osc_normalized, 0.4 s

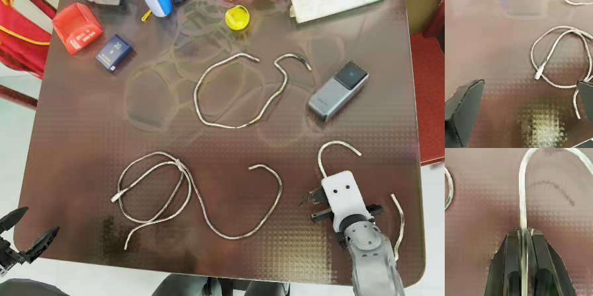R 258 -269 55, 59 26 -77, 39 -92 -1, 5. L 153 282 163, 76 -30 -58, -35 -94 4, 82. Camera 179 -209 727, 23 23 -95, 9 -97 -22

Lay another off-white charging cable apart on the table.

[-0.002, 0.002, -0.001, 0.000, 0.000, 0.000, 1.00, 0.000, 0.000, 0.000, 0.000, 0.000, 0.000, -1.00]
